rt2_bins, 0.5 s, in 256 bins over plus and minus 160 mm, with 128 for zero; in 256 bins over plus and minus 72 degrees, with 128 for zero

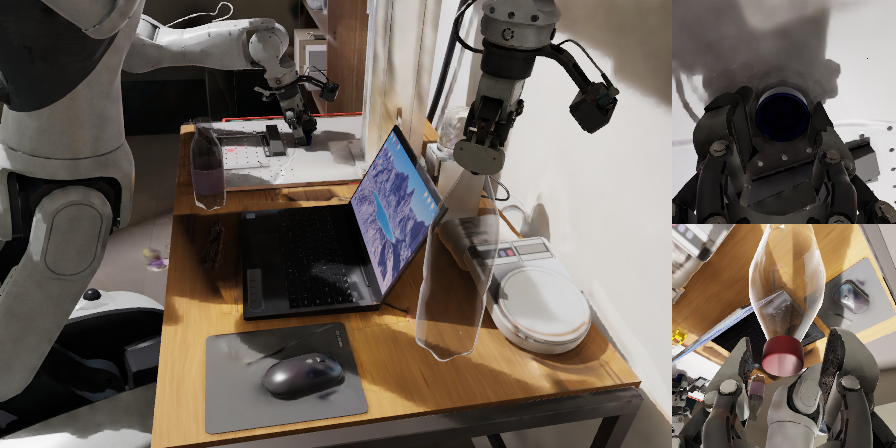R 358 -677 325, 0 5 -100, -87 -50 -2, 54. L 498 54 38, 28 -19 -94, -63 -77 -3, 41. Camera -129 -1111 624, 45 71 -54, 86 -52 3

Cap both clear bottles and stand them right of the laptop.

0 128 129 133 127 127 128 132 128 128 130 128 128 128 255
